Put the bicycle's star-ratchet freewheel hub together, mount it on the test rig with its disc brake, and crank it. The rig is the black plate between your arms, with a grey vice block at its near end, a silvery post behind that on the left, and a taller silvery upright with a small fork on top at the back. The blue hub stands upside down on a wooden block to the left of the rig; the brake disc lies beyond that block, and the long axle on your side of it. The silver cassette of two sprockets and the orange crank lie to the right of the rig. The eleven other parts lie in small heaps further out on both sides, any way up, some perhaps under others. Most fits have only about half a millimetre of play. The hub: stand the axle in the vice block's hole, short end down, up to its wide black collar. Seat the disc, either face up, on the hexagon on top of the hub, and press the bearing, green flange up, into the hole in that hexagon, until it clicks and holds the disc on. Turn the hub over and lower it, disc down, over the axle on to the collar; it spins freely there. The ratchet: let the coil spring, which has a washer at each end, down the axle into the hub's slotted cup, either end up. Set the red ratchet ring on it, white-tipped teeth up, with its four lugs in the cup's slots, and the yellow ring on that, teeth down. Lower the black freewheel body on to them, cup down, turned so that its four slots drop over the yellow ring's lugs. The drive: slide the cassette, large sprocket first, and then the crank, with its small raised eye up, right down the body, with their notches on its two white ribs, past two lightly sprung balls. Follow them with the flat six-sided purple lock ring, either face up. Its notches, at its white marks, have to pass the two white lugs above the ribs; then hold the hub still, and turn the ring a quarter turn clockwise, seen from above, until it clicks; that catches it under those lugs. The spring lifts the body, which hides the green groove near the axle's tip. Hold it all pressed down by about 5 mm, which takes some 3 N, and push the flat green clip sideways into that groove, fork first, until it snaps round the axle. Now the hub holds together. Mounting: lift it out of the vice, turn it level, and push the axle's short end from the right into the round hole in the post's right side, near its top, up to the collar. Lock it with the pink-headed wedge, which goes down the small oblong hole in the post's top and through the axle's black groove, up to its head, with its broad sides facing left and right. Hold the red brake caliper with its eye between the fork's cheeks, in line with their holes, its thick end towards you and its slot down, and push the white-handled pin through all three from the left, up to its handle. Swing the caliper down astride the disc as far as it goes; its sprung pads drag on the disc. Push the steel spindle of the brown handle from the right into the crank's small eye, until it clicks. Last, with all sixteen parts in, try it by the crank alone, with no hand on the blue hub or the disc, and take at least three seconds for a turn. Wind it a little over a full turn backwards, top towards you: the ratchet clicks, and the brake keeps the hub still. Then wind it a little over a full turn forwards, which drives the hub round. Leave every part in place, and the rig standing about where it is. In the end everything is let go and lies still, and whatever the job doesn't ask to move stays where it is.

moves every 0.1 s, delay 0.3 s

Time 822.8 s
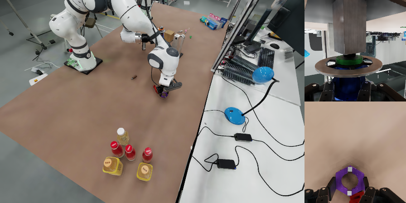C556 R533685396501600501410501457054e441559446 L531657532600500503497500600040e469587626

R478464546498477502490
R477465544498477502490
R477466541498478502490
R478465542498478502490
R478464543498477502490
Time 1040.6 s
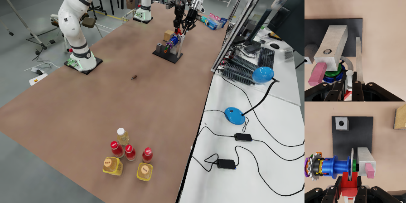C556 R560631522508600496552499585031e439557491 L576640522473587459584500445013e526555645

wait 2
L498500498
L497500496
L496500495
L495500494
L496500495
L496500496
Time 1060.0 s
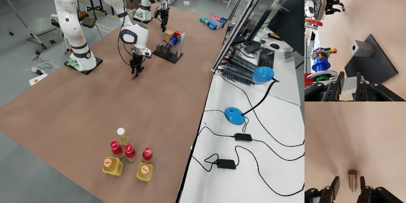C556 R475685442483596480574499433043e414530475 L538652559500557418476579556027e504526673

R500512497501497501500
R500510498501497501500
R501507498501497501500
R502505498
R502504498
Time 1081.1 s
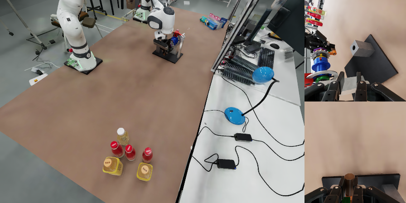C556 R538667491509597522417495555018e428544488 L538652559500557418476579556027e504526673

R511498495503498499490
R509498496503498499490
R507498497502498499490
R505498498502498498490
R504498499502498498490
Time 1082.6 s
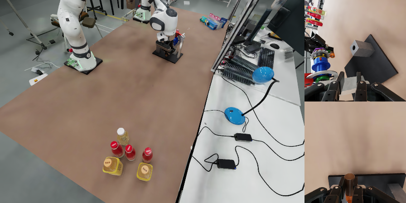C556 R542667488510597524416495554018e431546487 L538652559500557418476579556027e504526673

R499499502
R498499502
R498499502
R495500504
R491500506
R485500510
R479499514
R473496517
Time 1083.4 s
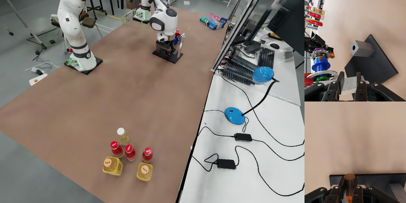C556 R543666488511597524416496554018e431545487 L538652559500557418476579556027e504526673

R469492520
R469486520
R470481520
R473475517
R476471515
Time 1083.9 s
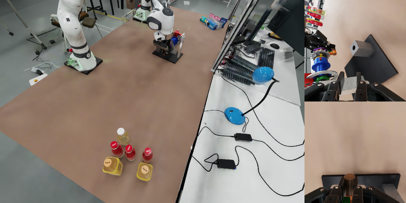C556 R537667492511596524415496553018e427542487 L538652559500557418476579556027e504526673

R480466513
R483462511
R488460506
R493459503
R498458499
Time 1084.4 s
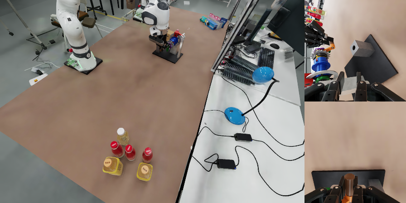C556 R529660497511596525415496553018e419536486 L538652559500557418476579556027e504526673

R503459496
R508463493
R513467489498501502490
R516473487497501503490
R519477485497500503490
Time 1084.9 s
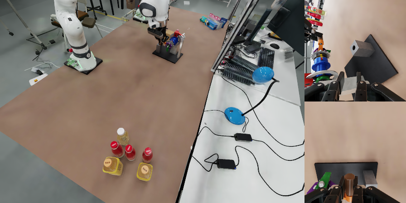C556 R528647499512596526415496553018e412530482 L538652559500557418476579556027e504526673

R524481482497501503490
R525486480497500504490
R527493479497500504490
R530496477497500503490
R533501475497500503490
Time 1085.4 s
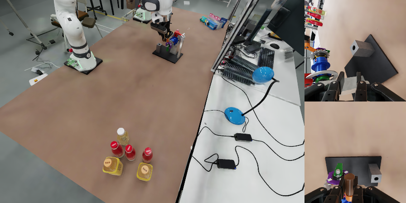C556 R533637495514595527416497554019e412530480 L538652559500557418476579556027e504526673

R533507476497500503490
R533514477498500502490
R533519478498500502490
R533525478
R530531480497500502490
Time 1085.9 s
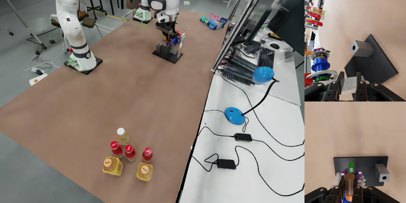C556 R541635489512596526416496553019e419534481 L538652559500557418476579556027e504526673

R525536483497500502490
R521540486497500503490
R515545490498500503490
R511548493498500503490
R505550497498500503490
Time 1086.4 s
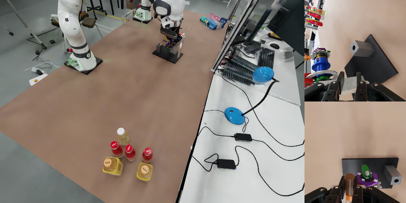C556 R549640484513596526416497554019e426540481 L538652559500557418476579556027e504526673

R499551501498499503490
R492551505498499503490
R486550509498499503490
R479545514499499503490
R473543518499499503490
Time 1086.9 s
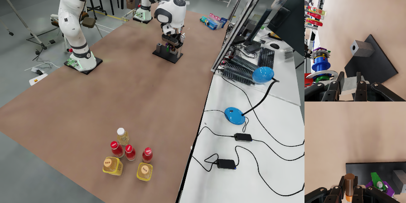C556 R553651482513596526416497554019e431545482 L538652559500557418476579556027e504526673

R468537522499499504490
R464530524499498504490
R460522527500498504490
R458515528501498503490
R459504527501499502490
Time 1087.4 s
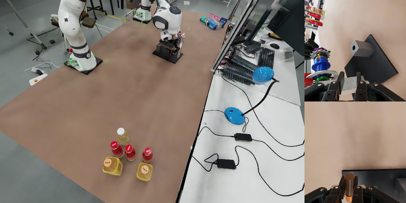C556 R549662484514596524416498555019e432546484 L538652559500557418476579556027e504526673

R460499526502499503490
R464496524502499503490
R469489521
R471485519
R475483517
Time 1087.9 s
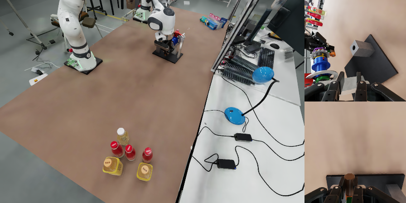C556 R540667490512597523416497554019e428543486 L538652559500557418476579556027e504526673

R480483513
R486486508
R491489504
R494492502
R497494501
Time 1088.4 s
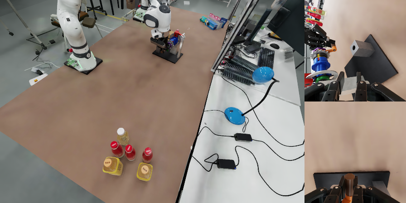C556 R532664496510596526415495553018e423539486 L538652559500557418476579556027e504526673

R498496500497501500490
R498496499497501500490
R499497499
R499497499
R500498498
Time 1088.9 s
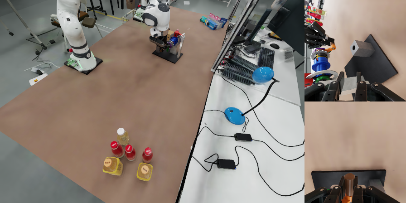C556 R530662497510596526415495553018e421537485 L538652559500557418476579556027e504526673

R501500498
R501500498
R501501498
R501501498
R501501498
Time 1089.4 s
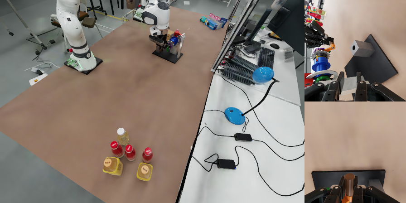C556 R530661497510596524416496553018e420536486 L538652559500557418476579556027e504526673

R501501498
R501501498
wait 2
R501501499500500500527
R501501499500500500527
R501501499500500500527
R497503500500500502518
R495506499500500502509
R494507499
R494507499
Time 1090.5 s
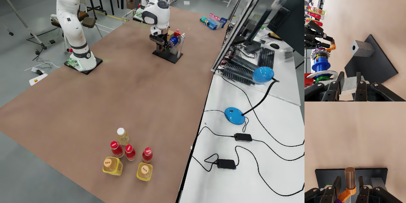C556 R532660497513596524416497554042e420536486 L538652559500557418476579556027e504526673

R494507499
R496505499
R497503500
hold
hold
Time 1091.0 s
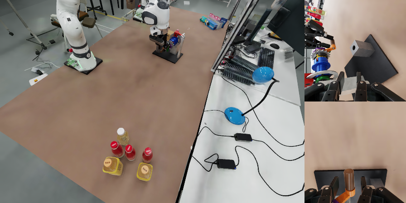C556 R531661497512596524416497554046e420536486 L538652559500557418476579556027e504526673

R499484496
R497469491
R494458484507500495500
R491451480514501491500
R484455474519501487500
R477460469522500485500
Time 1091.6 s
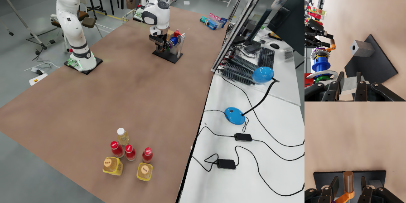C556 R530659495511596524416496554046e419535484 L538652559500557418476579556027e504526673

R474466467522500484500
R473469468522500483500
R475472472520500483500
R478474477518499484500
R481477481515499486500
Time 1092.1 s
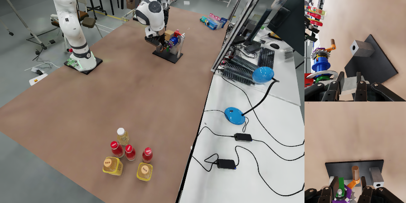C556 R527646484525587544417495556046e410528474 L538652559500557418476579556027e504526673

R487482488510500490500
R490485490508500491500
R492486492507500492500
R493488492507500492500
R493488490507501493500
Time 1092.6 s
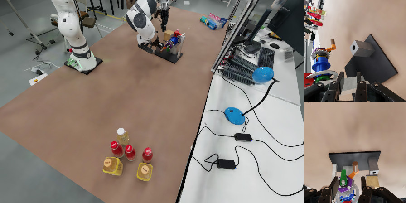C556 R521640475536572559417497555046e403525467 L538652559500557418476579556027e504526673

R494489489506501493500
R494489490506501493500
R495489490506501493500
R495489491505501493500
R496491493504501494500
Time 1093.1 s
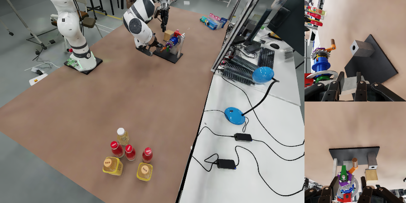C556 R519637472540566564417497555046e401524465 L538652559500557418476579556027e504526673

R497492495502501495500
R498493497502501496500
R499494498501501496500
R499495498501501497500
R499495498501501497500
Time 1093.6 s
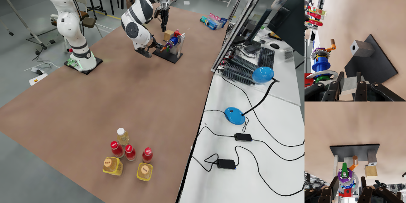C556 R517636470542562566417497555046e400524464 L538652559500557418476579556027e504526673

R499496497501501497500
R499496497
R499498498
hold
hold
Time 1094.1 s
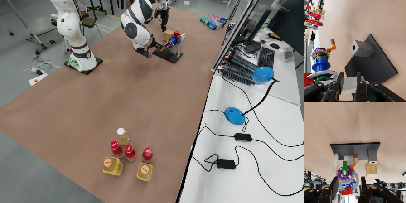C556 R517635470544560567417498556046e399524463 L538652559500557418476579556027e504526673

hold
hold
hold
hold
hold
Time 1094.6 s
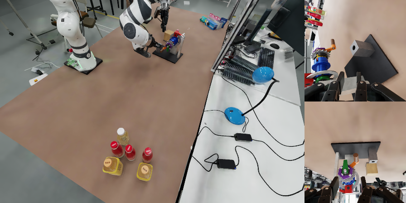C556 R517634470545559567417499556046e398523463 L538652559500557418476579556027e504526673

hold
hold
hold
hold
hold
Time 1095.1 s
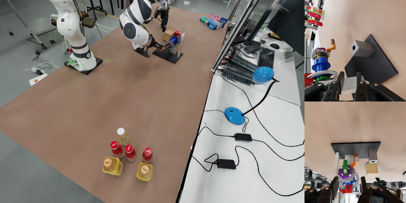C556 R517634470545559567417499556046e398523463 L538652559500557418476579556027e504526673

hold
hold
hold
hold
hold
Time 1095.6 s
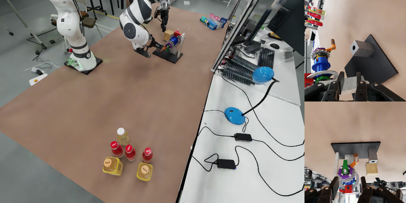C556 R517634470544559567417499556046e398523463 L538652559500557418476579556027e504526673

done
